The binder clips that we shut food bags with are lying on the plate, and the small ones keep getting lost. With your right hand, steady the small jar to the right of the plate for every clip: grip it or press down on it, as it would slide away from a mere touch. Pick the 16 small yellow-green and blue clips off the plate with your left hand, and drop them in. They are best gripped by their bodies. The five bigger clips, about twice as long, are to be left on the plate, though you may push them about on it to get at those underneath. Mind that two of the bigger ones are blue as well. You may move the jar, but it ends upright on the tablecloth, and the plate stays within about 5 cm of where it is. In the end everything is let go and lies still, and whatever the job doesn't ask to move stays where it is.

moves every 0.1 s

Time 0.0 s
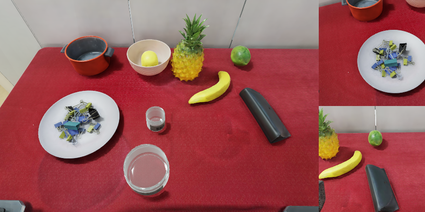C554 R575544281501543590600501498100 L427548278510556582597511480100

R495504514500494496485 L501502505495499498460
R490508528500489492485 L502504509490499495460
R490507529500488491492 L502503510489499495460
R489508533501488489500 L503501512489498494464
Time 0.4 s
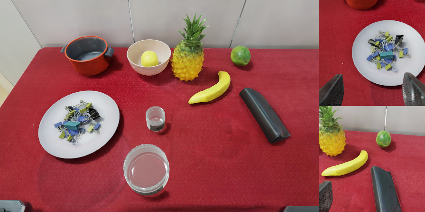C554 R572547286495543590600497507086 L427551280512564576598507479053

R487509536502488487500 L503499514489497494477
R487510533502490488500 L503499513491497494492
R484511533502489486500 L504500515491496494500
R482513534502487485500 L504501516490496494500
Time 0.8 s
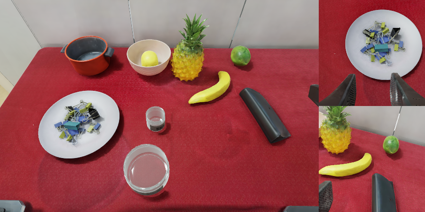C554 R567551297489544589596482521086 L428553283513574566598498482030

R483512530502489487500 L504501515491496495500
R480515528502488489500 L505502516491495494500
R477518528502486488500 L505504517489494495500
R478516524502487489500 L505503516491494495500
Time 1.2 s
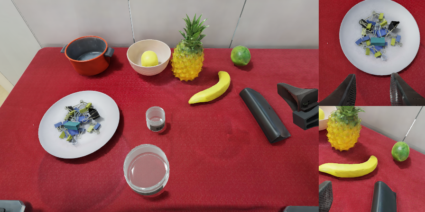C554 R562556305484545588591472531086 L429555287514581557599491487030

R476517522502486490500 L505504517491493496500
R472521521502484490500 L505506518490493497500
R474520518501485491500 L505505517491493497500
R471522515501484494500 L505507517491493497500
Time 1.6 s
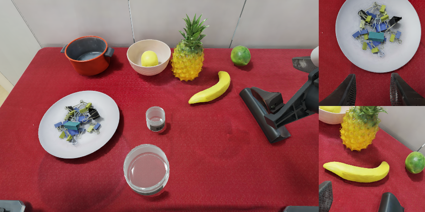C554 R554563312475547585582463544086 L431558291513588546599487496030

R469524513500483496500 L506508518491493497500
R470524511499483497500 L506508517491493497500
R468525507498483500500 L507510518491492498500
R467527505496482502500 L508512519491492498500
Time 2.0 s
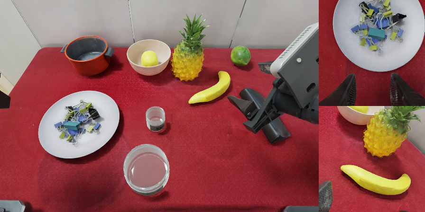C554 R544570315462549578569459559086 L432562295512593536599485506030

R470526503496485503500 L507512518492492499500
R469527500495485505500 L507513518491492499500
R468528498494485507500 L507516519491491500500
R471523498495486507500 L507514518492492500500
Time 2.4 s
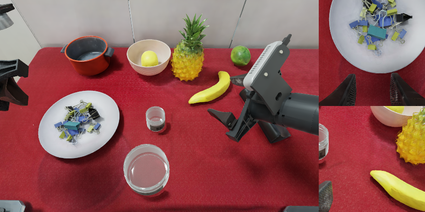C554 R533582315446553565559469575086 L434569301509597523597486518030

R470523496495486508500 L508517519492491501500
R469524496494485509500 L509520520491490501500
R474519497495488509500 L508518517492491501500
R474519495494489510500 L509520517493491501500
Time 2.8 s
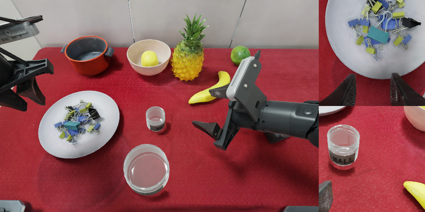C554 R524590313433553552550481585086 L437576305506599512595491530030

R474519494494489510500 L509521517493491502500
R475519494494490510500 L509521518493491502500
R482511496497493507500 L506513513496494502500
R485509496497494507500 L506512511498495501500
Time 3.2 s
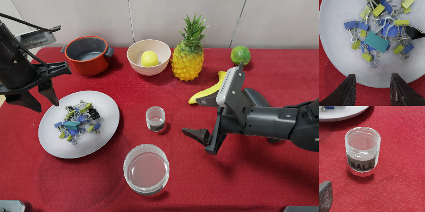C554 R518596311424550542544491589086 L439582309503600504592496538030

R486509495497494506500 L506512510498495501500
R486509495497494506500 L506512511498495501500
R488508495498495505500 L505510510498496502500
R489506495498495505500 L504508509499497502500
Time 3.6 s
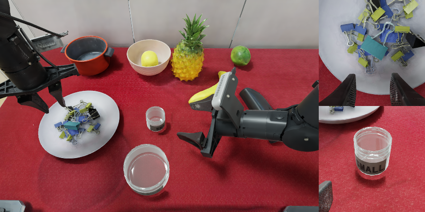C554 R515599310421548538541496591086 L440586311501600500590499543030

R490505496499496505500 L504507508499497501500
R490505496499496504500 L504507507499497501500
R490505496499496504500 L504507507
R491505496499496504500 L504507507499498501500
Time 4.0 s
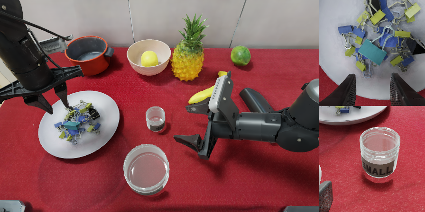C554 R513601309418545534538500592086 L441589312500600498589501546030

R493503496499497503500 L504504506
R495501497500497502500 L503501505
R496500498 L502500503
R497501498 L502499503
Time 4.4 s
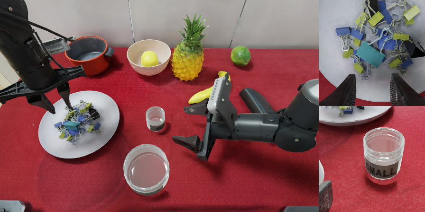C554 R512601309417545533537500593086 L441590313499600497588502547030

R497501498 L501500503
R498501498 L501500503
R498500499 L501500502
hold
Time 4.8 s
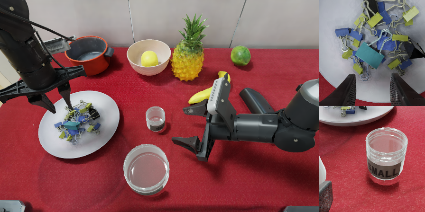C554 R511601308416544532536501593086 L441590313499600497588502547030

hold
hold
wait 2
R492503509
R483507517
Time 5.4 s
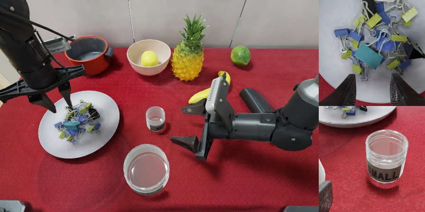C554 R509602310415543531534500594086 L441590314499600498588502547030

R477511519
R478514516498503499500
R482515512497503499500
R490511507497503499500
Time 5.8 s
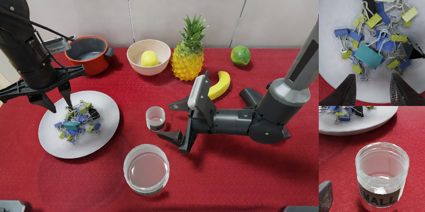C554 R502605314414542531534499594086 L441590314499600498588502547030

R492509507497503498500
R492509506498502498500
R492509506498502498500
R494509505498502498500
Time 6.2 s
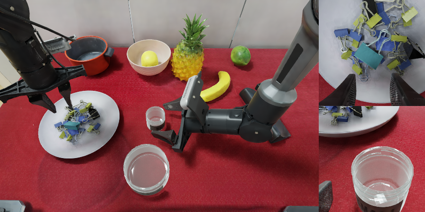C554 R499606315414542531533499594086 L441590314499600498588502547030

R495508505498502498500
R495508505498502498500
R495508505497502499500
R496508504497502499500
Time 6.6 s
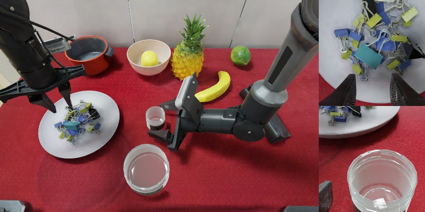C554 R496608316414542530533500594086 L441590314499600498588502547030

R499506503498502498500
R501505502498502498500
R502504502498502498500
R502504502498502498500
R502504502498502498500
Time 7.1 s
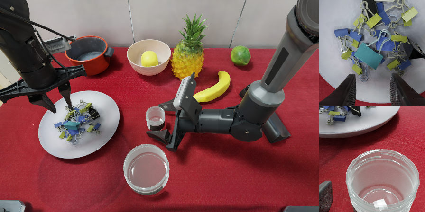C554 R495608317415542530533500594086 L441590314499600498589502547030

R502503502498502499500
R502502502
hold
hold
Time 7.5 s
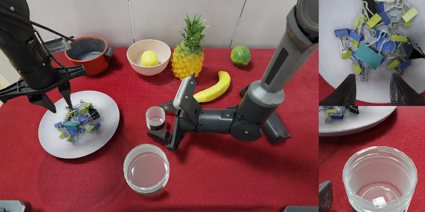C554 R496609317415543531535501594086 L441590314499600498589502547030

hold
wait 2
R500501500500500500495 L503500503501497500505
R500501500500500500495 L505499507502495500505
R500501500500500500492 L507500510503494501500
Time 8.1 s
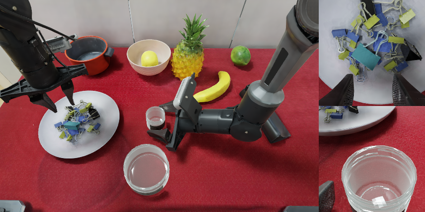C554 R496609317415544531535501594080 L442590315499600499587502549034

R500501500500500500492 L508502511504493501500
R500500500500500500492 L505502507503495501500
R500500500500500500492 L504502506502495500500
R500500500500500500492 L504502506502496500500
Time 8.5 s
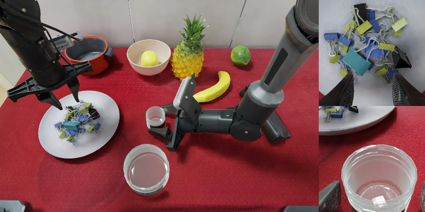C554 R496609317416544531535501594070 L444590317498600501584501554034

R500500500500500500492 L505502507502496500500
R500500500500500500492 L505503507503496500500
R500500500500500500492 L505503507503495501500
R500500500500500500492 L505503507503495501500
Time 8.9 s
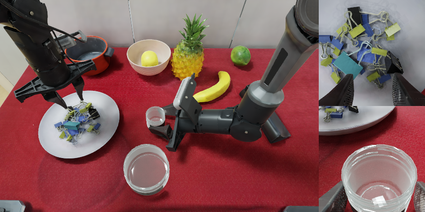C554 R496609317416544531535501594057 L446592319497600504581500558034

R500500500500500500492 L503502505502497500500
R500500500500500500492 L501501503
R500500500500500500492
R500500500500500500492
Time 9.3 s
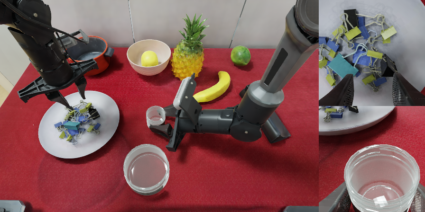C554 R496609317416544531535501594051 L446592320497600506580499560034

R500500500500500500495
R500500500500500500495
R500500500500500500506 L499503501
L500506501
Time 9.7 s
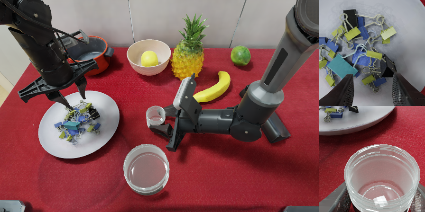C554 R496609317416544531535501594051 L446592320497600506580499560034

L500507501
L500508500
L499509499
L498509498
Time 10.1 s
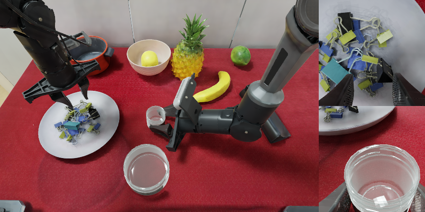C554 R496609317416544531535501594051 L447594321498600507580498560034

L498510497499499501500
L498511496
L497510496
L497510497
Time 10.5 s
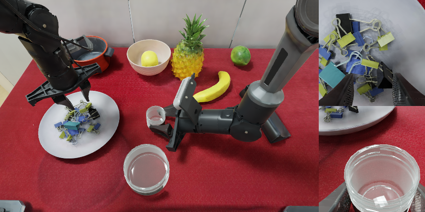C554 R496609317416544531535501594051 L447597322497600507580498560034

L497510497
L497510497
L497510496
L497510496
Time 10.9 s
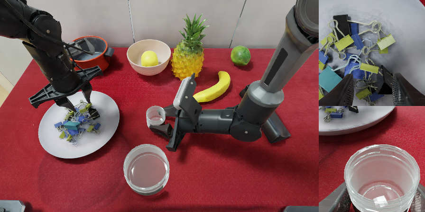C554 R496609317416544531535501594051 L447599322497600507580498560034

L497510496
L497510497
L497510497
L497510497
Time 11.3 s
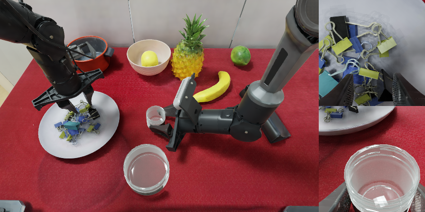C554 R496609317416544531535501594051 L447602322497600507580498560034

L497510496
L497511496
L497510496
L497507496
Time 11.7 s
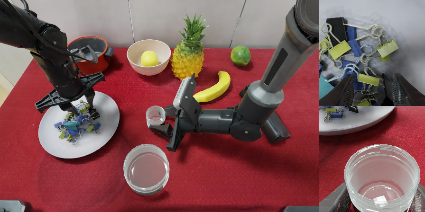C554 R496609317416544531535501594051 L447605322497600507580498560034

L497504496
L497502496
L497502496
L497502496
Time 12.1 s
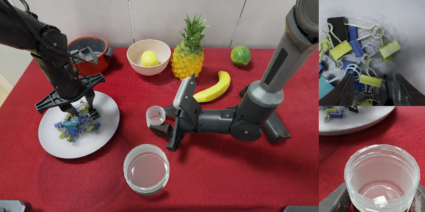C554 R496609317416544531535501594051 L447605322497600506580499560034

L498501497
hold
hold
hold
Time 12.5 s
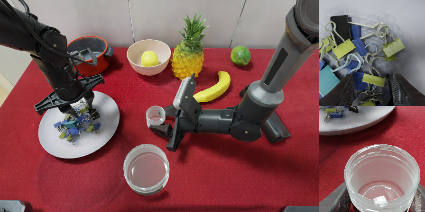C554 R496609317416544531535501594051 L446605321497600506580499560034

hold
hold
L500500500501500500495
L500500500501500500495
L500500501501500500490
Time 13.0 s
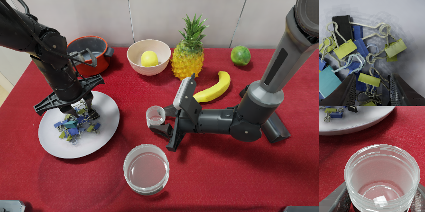C554 R496609317416544531535501594051 L446606321496600506580499560028

L501499501500500500490
L501499501500500500490
L501499501500500500490
L501499501500500500491
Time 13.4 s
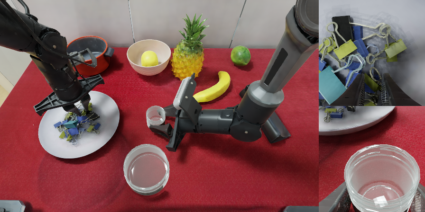C554 R496609317416544531535501594051 L446606321496600506580499560013

L501499501500500500493
L501499501500500500495
L501500501500500500495
L500500500
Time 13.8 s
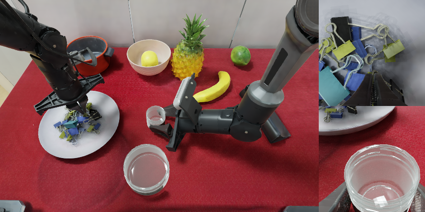C554 R496609317416544531535501594051 L446605321496600506580499561000

hold
hold
hold
L501487499
L501473498
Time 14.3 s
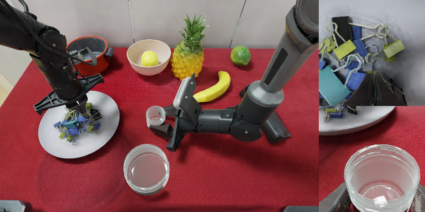C554 R496609317416544531535501594051 L446605321496600506580499561000

L501462497
L501458497
L501472497
L501485497
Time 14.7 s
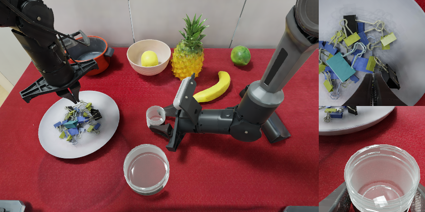C554 R496609317416544531535501594051 L446593321496600507579499561000

L502495497
L502497498
L502497498
L503497499
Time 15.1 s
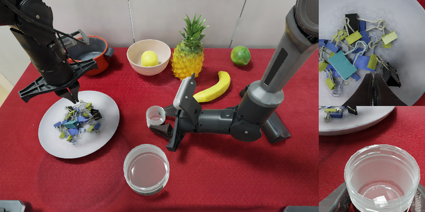C554 R496609317416544531535501594051 L446592321496600506579500561000

L502498499
L502499499
hold
hold
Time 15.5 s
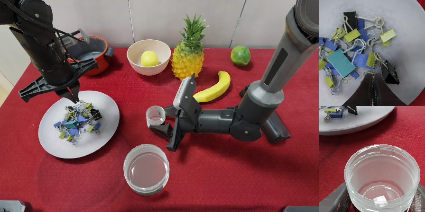C554 R496609317416544531535501594051 L446592321496600506579499561000

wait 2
L500500504499493499531
L501501507497486499531
L502503510495480499519
L501506510494476499500
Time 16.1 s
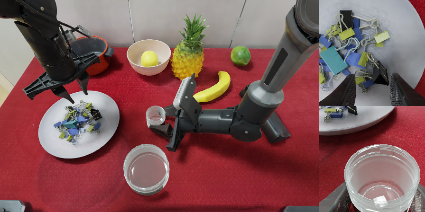C554 R496609317416544531535501594051 L448591323497600504571499570031

L500508509494475500500
L499509509494475500500
L499510508494475501500
L499510508494475501500
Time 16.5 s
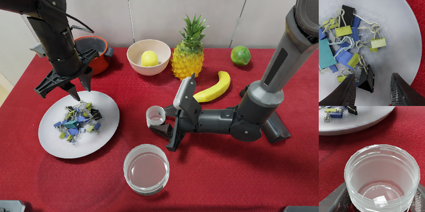C554 R496609317416544531535501594051 L449593326497600498551503586031

L499509507494477501500
L499509507494479501500
L498508505495482502500
L498508505495483502500
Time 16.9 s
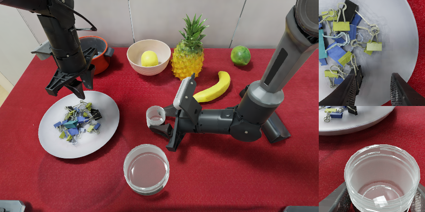C554 R496609317416544531535501594051 L450595329497600493532508594031

L498508505495483502500
L498508505495483502500
L497506503497488502500
L497505500498493501500
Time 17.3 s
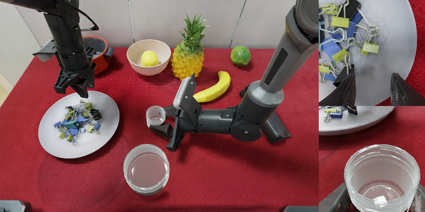C554 R496609317416544531535501594051 L450596331497599489519511598031

L497504499498496501500
L497504499498497501500
L496504499
L496504499
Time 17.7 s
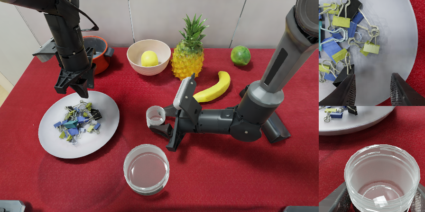C554 R496609317416544531535501594051 L450597331496599489517512598031

L497503499
L498502500
hold
hold
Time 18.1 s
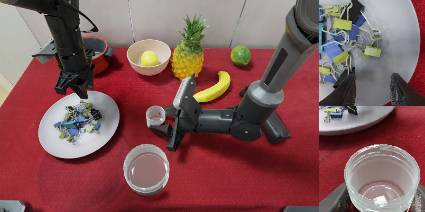C554 R496609317416544531535501594051 L449597330496599487516513598031

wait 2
L500503500
L500506499
L500507499501501500500
L501509499
L500510498501501501500
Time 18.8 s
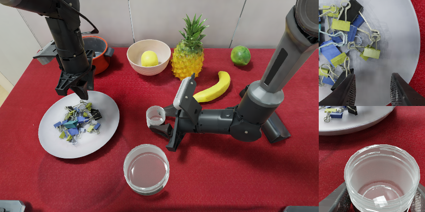C554 R496609317416544531535501594051 L449599331496599488515513598031

L500510498
L500511498
L499511498
L499511498501502501500
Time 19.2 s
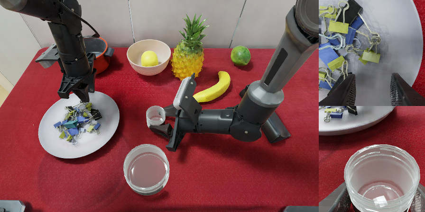C554 R496609317416544531535501594051 L449601330496599487515513598031

L499511497
L499511498
L500511497
L500511498
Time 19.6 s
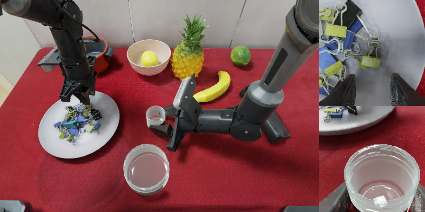C554 R496609317416544531535501594051 L449604330496599488515513598031

L500511497
L500510497
L500511497
L499511497
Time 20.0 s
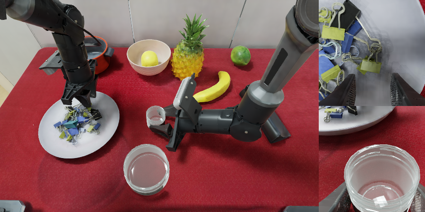C554 R496609317416544531535501594051 L449606330496599488515513598031

L499511497
L499511497
L500511498
L500510498
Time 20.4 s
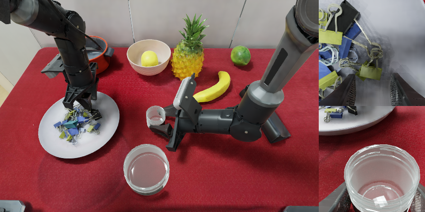C554 R496609317416544531535501594051 L448609330496599488515513598031

L500508497
L500505497
L500503497
L500503498
L500503498
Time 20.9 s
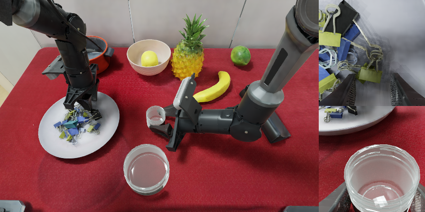C554 R496609317416544531535501594051 L448610330496599488515512598031

L500503498
L500502498
L500502499
L500501499
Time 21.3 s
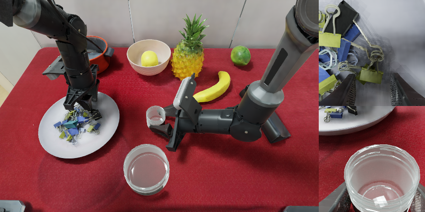C554 R496609317416544531535501594051 L448610329495599488516512598031

L499501498
L500500500
hold
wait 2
L500500500500500500495
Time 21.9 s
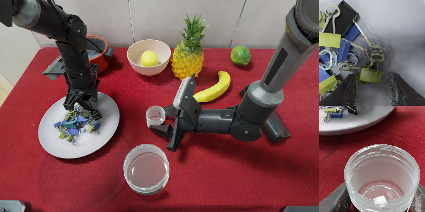C554 R496609317416544531535501594051 L448610329495599489516512598031

L500500500500500500495
L500500501500500500490
L500499501500500500490
L500499501500500500490
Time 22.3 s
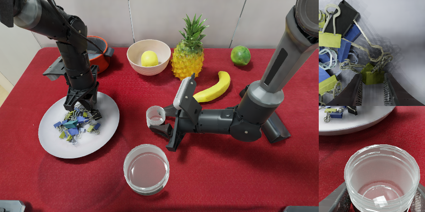C554 R496609317416544531535501594051 L449611329495599488516512598018

L500499501501500500491
L500499501501500500491
L500499501501500500495
L500499501501500500495
